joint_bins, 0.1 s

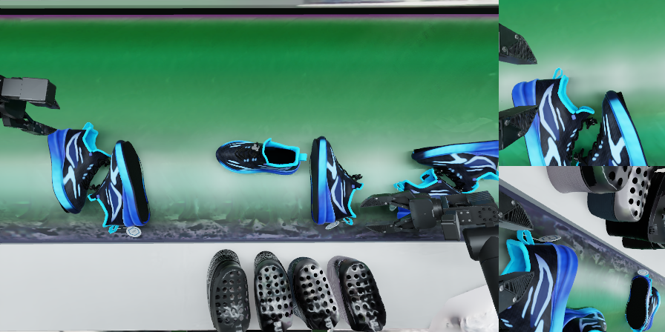R joints 0 -56 19 -61 -24 -55 86, 273 -327 95, -11 82 -57, 94 26 20, 53. L joints 68 126 42 -66 24 -1 -64, 512 479 193, 0 0 -100, -100 5 0, 53. Camera 306 -7 850, 13 0 -99, 0 -100 0

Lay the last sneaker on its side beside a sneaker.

141 107 124 108 130 128 106 127 128 128 128 128 128 128 128 127
